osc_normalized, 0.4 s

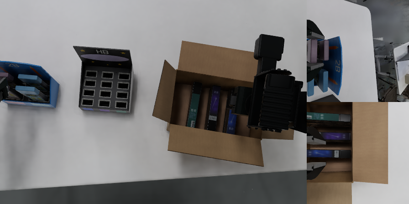R 483 -180 125, 19 -3 -98, -17 -99 0, 35. L 528 387 150, 72 -6 -69, -10 -100 -1, 45. Camera 326 28 803, 24 -1 -97, 0 -100 0

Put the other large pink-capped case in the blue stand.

[0.000, 0.000, 0.000, 0.000, 0.000, 0.000, 0.37, 0.002, -0.001, -0.066, 0.000, 0.000, 0.000, 0.36]
